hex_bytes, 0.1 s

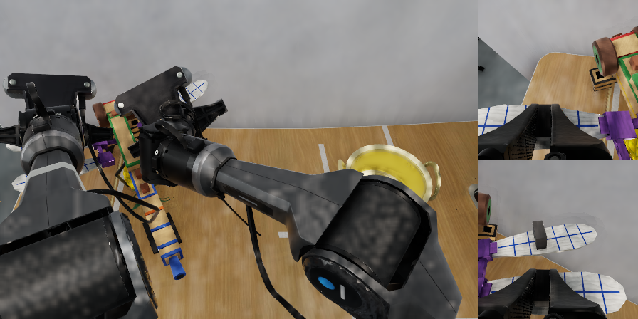R -103 480 453, -7 58 81, 90 -32 31, 12. L -313 485 420, -39 70 59, 92 29 27, 11. Camera 661, 0 80 60, 100 0 0

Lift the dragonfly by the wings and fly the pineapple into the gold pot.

81E80C7ED800800800FFF8177F67E9800800800FFF
